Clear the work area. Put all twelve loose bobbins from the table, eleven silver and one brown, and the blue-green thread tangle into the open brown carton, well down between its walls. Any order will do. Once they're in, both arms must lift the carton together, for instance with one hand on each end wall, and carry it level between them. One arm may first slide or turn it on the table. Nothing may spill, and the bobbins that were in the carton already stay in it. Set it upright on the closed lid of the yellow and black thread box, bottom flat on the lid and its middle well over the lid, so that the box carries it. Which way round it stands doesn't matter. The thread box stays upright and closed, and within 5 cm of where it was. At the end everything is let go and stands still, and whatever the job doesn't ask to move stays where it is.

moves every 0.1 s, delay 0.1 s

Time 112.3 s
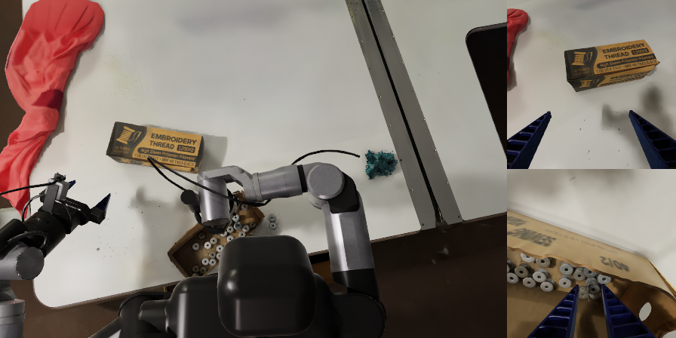C574 R484790293500600500549500587031e544708298 L395752310528560575594501465104e385715194

R511452499506509505507
R523464497506510505507
R532482494504508504500
R533492494504506503500
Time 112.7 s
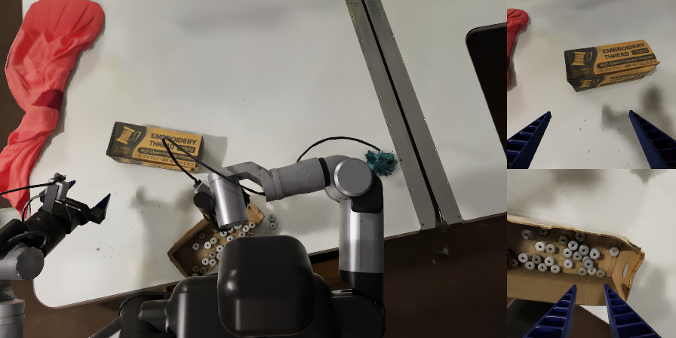C574 R492772294492599509562498578037e557698298 L395752310528560575594501465104e385715194

R534501492503506503500
R535503492503506503500
R534509492503507503500
R532513493504507504500
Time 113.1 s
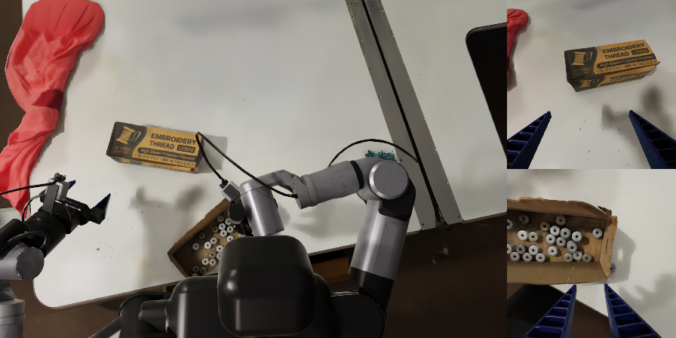C574 R506773292488598515571498571037e573698296 L395752310528560575594501465104e385715194

R529521492503507503500e534518489
R526527492503508503500e529522490
R519529493502507503500
R515530493502506503500
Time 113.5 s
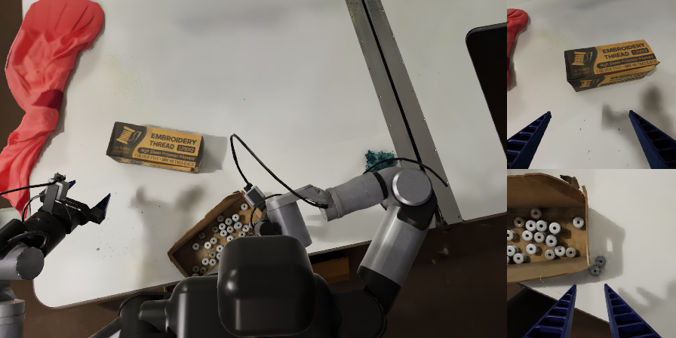C574 R516782291485596523578498562037e585704293 L395752310528560575594501465104e385715194

R510528494501505502500
R508526493500504501500
R504515496
R504514494500502500500
